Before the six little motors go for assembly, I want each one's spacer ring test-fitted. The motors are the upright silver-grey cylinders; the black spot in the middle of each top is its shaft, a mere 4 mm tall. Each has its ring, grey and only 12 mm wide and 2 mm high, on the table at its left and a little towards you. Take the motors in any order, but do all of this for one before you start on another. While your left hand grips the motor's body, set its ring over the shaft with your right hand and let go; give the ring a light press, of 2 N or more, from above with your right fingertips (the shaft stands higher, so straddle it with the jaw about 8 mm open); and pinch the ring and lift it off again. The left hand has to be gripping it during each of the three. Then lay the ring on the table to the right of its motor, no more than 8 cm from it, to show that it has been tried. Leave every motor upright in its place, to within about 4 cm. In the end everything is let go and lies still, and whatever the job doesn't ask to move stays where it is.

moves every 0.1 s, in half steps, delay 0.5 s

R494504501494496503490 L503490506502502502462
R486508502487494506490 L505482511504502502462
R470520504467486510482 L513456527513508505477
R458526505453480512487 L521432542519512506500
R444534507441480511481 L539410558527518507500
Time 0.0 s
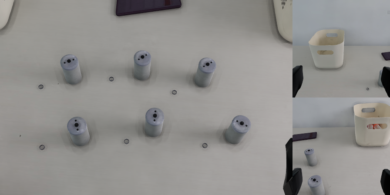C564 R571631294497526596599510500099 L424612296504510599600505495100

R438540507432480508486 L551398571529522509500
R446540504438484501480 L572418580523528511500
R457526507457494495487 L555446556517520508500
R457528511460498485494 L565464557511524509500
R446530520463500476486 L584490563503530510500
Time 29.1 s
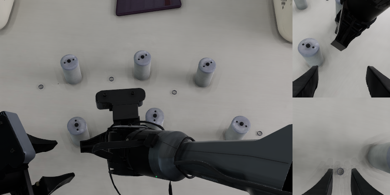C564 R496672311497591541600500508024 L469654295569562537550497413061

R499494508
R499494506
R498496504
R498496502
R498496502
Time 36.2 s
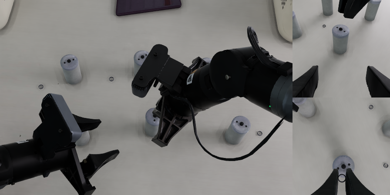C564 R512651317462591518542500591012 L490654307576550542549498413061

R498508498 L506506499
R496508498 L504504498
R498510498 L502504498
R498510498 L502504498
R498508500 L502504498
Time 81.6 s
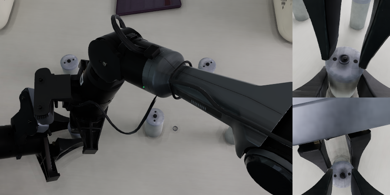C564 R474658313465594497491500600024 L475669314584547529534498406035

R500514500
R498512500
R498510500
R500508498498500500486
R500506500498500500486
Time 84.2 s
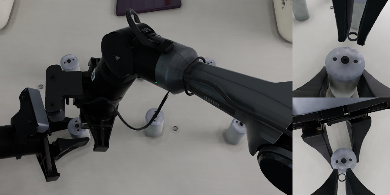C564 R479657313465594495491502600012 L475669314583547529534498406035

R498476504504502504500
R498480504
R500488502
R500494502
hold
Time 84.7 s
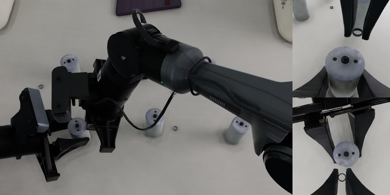C564 R480657313466594495490502599012 L475669314583547529534498406035

hold
hold
R514504500 L500500500500500500528
R528508499 L500500500500500500528
R532544500 L492492497500500502518
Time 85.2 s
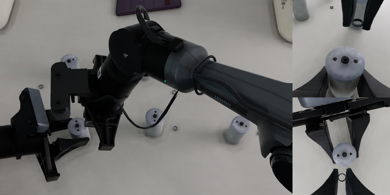C564 R480654313464593496491500600012 L475669314583547529534498406035

R528578501 L481488492
R512604499 L458466487496498504500
R500618498 L437452479493496505500
R496598496 L417454494493490505500
R498574496 L403464511492486503500
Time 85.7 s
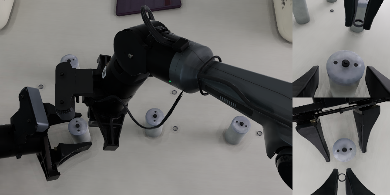C564 R483655313465593497491500600012 L475668315584545530534499406060

R497542494 L389484545492476501500
R497526494 L379492571496470498500
R499518492 L375494587498468498500
R501518492 L374498589498466496500
R501518492496498498513 L377500587496466496500
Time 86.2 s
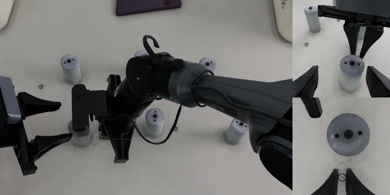C564 R485672314464593498491499600012 L465657315584543533537501407061

R501516490496498498513 L381502584497466494500
R501514492498498498507 L398504572496472496500
R501508494 L412506561496476496500
R502504498 L438508541496482496500
L457512527496486498500
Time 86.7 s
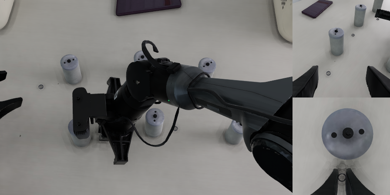C564 R485674314463593498491498600014 L441652331575541551555501417061

L476514515496492498500
L485514508496494498500
L489514505494494499500
L490514503494494499500
L490514503496494498500
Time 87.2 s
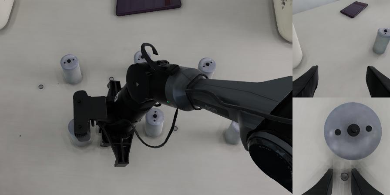C564 R485676314464593497490499600024 L423651344567539563568501427061

L490512503496496500500
L490512503
L492508503
L494508501
L496504500
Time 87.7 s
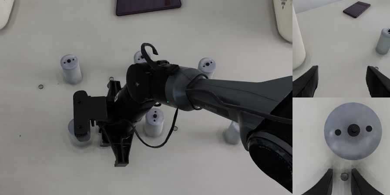C564 R485676314464593497490499600024 L422651345567539564569500428061

hold
hold
hold
hold
R500484500
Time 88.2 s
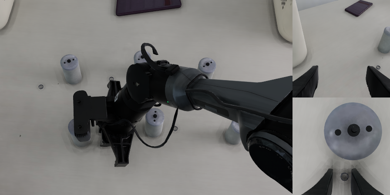C564 R485676314464593497490499600024 L421652346566540564570499429061

R500468498
R502426498
R500382500
R494362503500502502500
R491362505500506502500
R478400519501522506500
R467432530501536508500
R447458546501556512500
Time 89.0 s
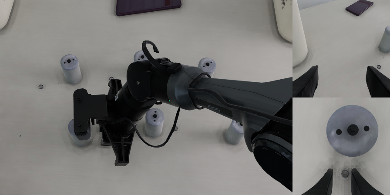C564 R486672313465593497491500600024 L420653346565540564570499429061

R431468563504572516500
R420476574506582517500
R417478578508586517500
R419476580510588517500
R419474580512588517500
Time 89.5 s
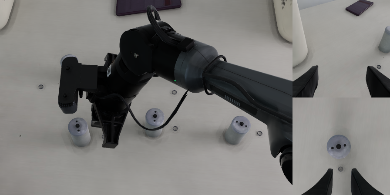C564 R482654316463593500504501600024 L420653346565540564570499429061

R423472578514588516500
R426472575514586514500
R443478563511576511500
R456486554509568507500
R476518537509546505500
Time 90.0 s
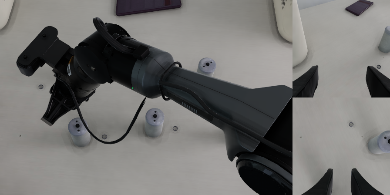C564 R467653328463590525556500583024 L421653346565540564570499429061

R491550523506532501500
R496576517504518502500
R496584515504510504500
R493558511507504505500
R491536511507502505500
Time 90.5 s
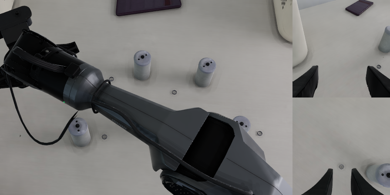C564 R451654341476584548590500544024 L421653346565540564570499429061

R493506511507500505500
R493486511507500505500
R495480511506500503500
R493472511507502505500
R495472511505502505500
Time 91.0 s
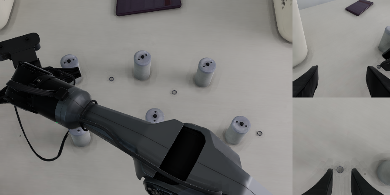C564 R451672342483585550594499535024 L421653346565540564570499429061

R495472511504502504500
R493474509504500504500
R495478507
R502490502
R502494500
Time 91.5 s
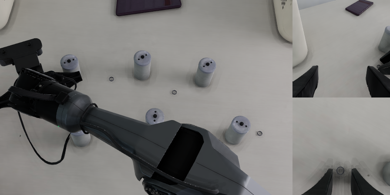C564 R451675342482585550594499535024 L421653346565540564570499429061

R502496500
hold
hold
hold
hold
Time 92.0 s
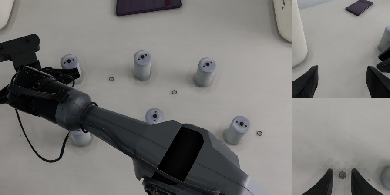C564 R450672343481583552594500535024 L421653346565540564570499429061

hold
R500506502
R500512504
R500518504
R500522504
R500526502
R498530500
R500532500
R500532498
R500528498
R498526498
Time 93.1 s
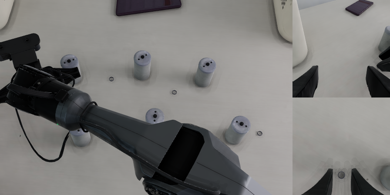C564 R450672343481583552594500535024 L421653346565540564570499429061

R498524498
R498522498
R498520498
R498520500
R500518500500500500486
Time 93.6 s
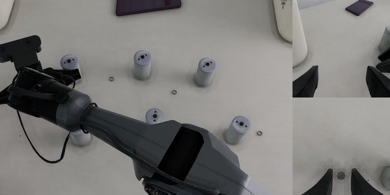C564 R450674343481583553594500534024 L421653346565540564570499429061

R500512498500500500486
R500506498500500500493
R502506498
R504506498
R504506498
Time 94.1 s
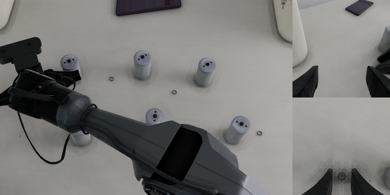C564 R450675343481583552594500535021 L421653346565540564570499429061

R504494500
R504480502
R504468502
R504456502
R502448502
R498444504
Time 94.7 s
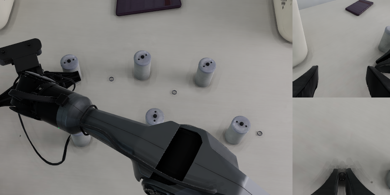C564 R450676343480582553594500535011 L421653346565540564570499429061

R496450504
R496460504
R496468504
R496470504
R498470504
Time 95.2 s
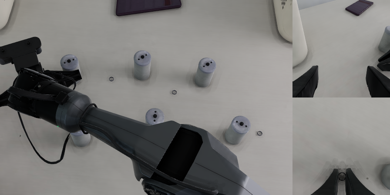C564 R451674343482584552594498535011 L421653346565540564570499429061

R498472504
R498476504
R498484504
R500492504
hold
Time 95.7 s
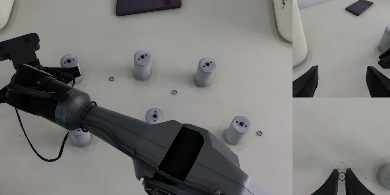C564 R450671343482583552594498535011 L421653346565540564570499429061

hold
hold
hold
R502488500500494498500
R504478500500490498500
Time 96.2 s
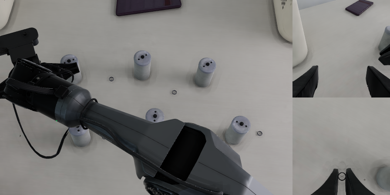C564 R450668343481583552594500535011 L421653346565540564570499429061

R516454502498474498500
R529436503498460496500
R543432507498438496500 L516504500500504500500
R554432512500424496500 L530506500500508500500
R566454512500418496500 L570510500500516500500
R574476511499416494500 L605516500500526500500
R565496508500426496500 L639520498500534500500
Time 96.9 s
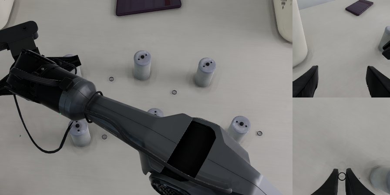C564 R452663343478584549591499542011 L421653346565540564570499429061

R557506505500436496500 L655524496498538498500
R540510497498454496500 L643522497498534498500
R527512493498468496500 L623518500500528498500
R511510491496482498500 L585512502500518500500
R503510492496492498500 L557510503500512500500
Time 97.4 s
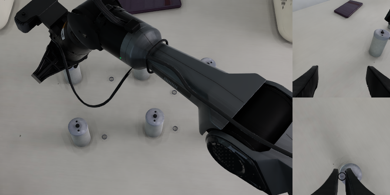C564 R466651347460586530558499581011 L432653346572540557562500422061

R499508492 L529506503500506500500
R500508496 L512504503
R498506498 L506504503
R498506498 L504504502
R498506498 L504504502
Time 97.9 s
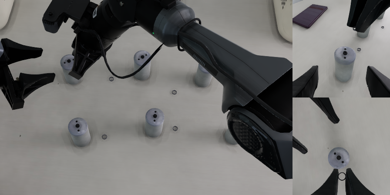C564 R473651348454587518534499594011 L457657345583540539544498410061

R498506498 L504504502
R498506498 L504504502
R498506498
R500506500
R500504500
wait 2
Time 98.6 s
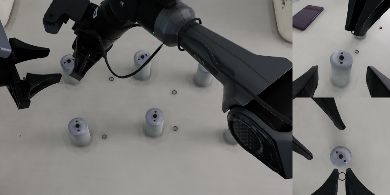C564 R473651347454587517534499594011 L460657345583540538542499409061

hold
R490502501 L509510505
R482506504 L519520510
R471512507 L536540518
R465520510 L549556526
R473522507 L545550523
R484522504 L532538518
